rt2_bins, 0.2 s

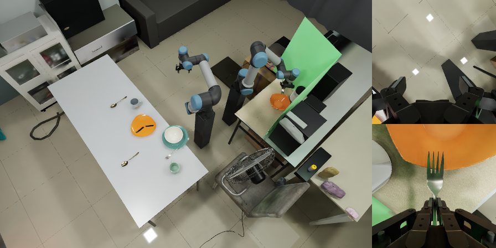R -326 -514 97, 11 -8 -99, 76 64 3, 6. L 336 249 318, 1 -2 -100, -65 -76 1, 85. Camera -797 1162 2086, 35 -29 -89, -64 -77 -1

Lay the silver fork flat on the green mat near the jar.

0 144 105 128 137 142 139 255 128 128 128 128 128 128 0
